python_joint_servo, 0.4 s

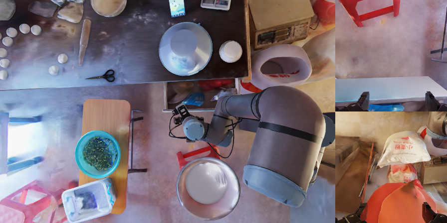R joints 0 -114 76 -51 -63 -90, 257 -436 689, 47 1 -88, 0 100 1, 87. L joints 158 -57 135 -176 -97 72, 78 655 22, 17 8 -98, 7 99 10, 88. Camera 72 640 1092, 5 11 -99, -8 -99 -11
right.servo_j([-0.005, -1.981, 1.321, -0.889, -1.091, -1.566])
right.gripper.move(0.087)
left.servo_j([2.750, -0.996, 2.355, -3.077, -1.690, 1.258])
left.gripper.move(0.088)

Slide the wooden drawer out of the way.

left.servo_j([2.784, -0.898, 2.349, -3.198, -1.757, 1.291])
